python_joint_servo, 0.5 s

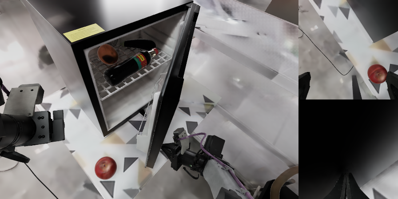R joints -37 76 24 -22 -64 -47, 247 -147 104, 64 64 -42, 52 -77 -38, 0. L joints 14 73 91 -79 5 12, 272 202 319, 49 3 -87, 2 -100 -2, 90. Camera 53 -3 697, 58 -18 -80, -18 -98 8
right.servo_j([-0.646, 1.329, 0.417, -0.379, -1.117, -0.828])
right.gripper.move(0.000)
left.servo_j([0.241, 1.278, 1.591, -1.377, 0.088, 0.205])
left.gripper.move(0.090)

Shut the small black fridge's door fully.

right.servo_j([-0.314, 1.170, 0.380, 0.094, -0.975, -0.300])
